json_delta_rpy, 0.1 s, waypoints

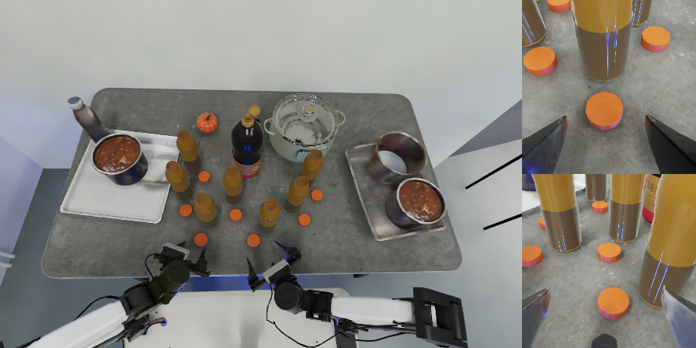R 179 -56 96, 79 48 -38, 52 -86 0, 88. L 201 150 65, 73 -28 -62, -35 -94 0, 61. Camera 6 0 949, 45 -6 -89, -3 -100 5

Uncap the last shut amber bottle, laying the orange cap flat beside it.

{"done": true}
